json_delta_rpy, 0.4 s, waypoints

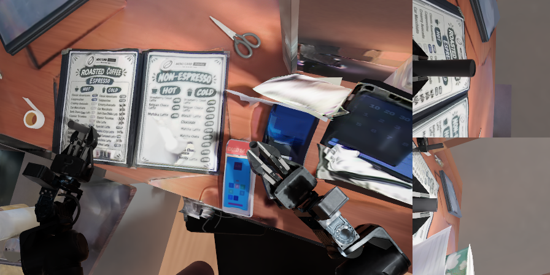R 329 0 166, 81 59 5, 57 -76 -30, 17. L 441 421 80, 90 -30 -32, -31 -95 0, 18. Camera 291 -59 871, 11 22 -97, -12 -97 -23

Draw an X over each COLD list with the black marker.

{"right": {"position": {"x": -0.1, "y": 0.2, "z": -0.2}, "rotation": {"roll": -0.1, "pitch": 0.1, "yaw": -0.1}, "grip": 0.00}, "left": {"position": {"x": -18.0, "y": 15.3, "z": -3.7}, "rotation": {"roll": 0.2, "pitch": 1.1, "yaw": 0.3}, "grip": 0.00}}
